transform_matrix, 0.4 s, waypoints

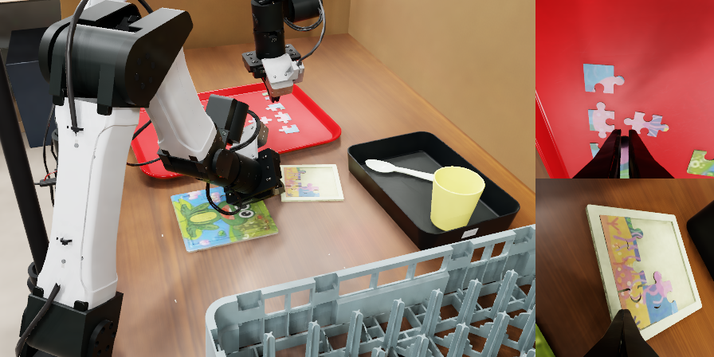R 334 85 18, 71 33 -63, 70 -45 56, 0. L 391 306 82, 9 1 -100, -100 -2 -9, 7. Camera 101 -631 570, 23 78 -58, 96 -28 0
right matrix: 0.100 0.698 0.709 0.334 0.832 -0.450 0.325 0.085 0.546 0.557 -0.626 0.018; gripper: 0.000
left matrix: 0.021 -0.996 0.090 0.391 -1.000 -0.020 0.013 0.306 -0.012 -0.090 -0.996 0.082; gripper: 0.007

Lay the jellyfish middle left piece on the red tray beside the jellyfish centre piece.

right matrix: 0.111 0.706 0.699 0.334 0.843 -0.440 0.311 0.086 0.527 0.555 -0.644 0.013
left matrix: 0.066 -0.995 0.079 0.384 -0.998 -0.064 0.024 0.361 -0.019 -0.081 -0.997 0.063; gripper: 0.002
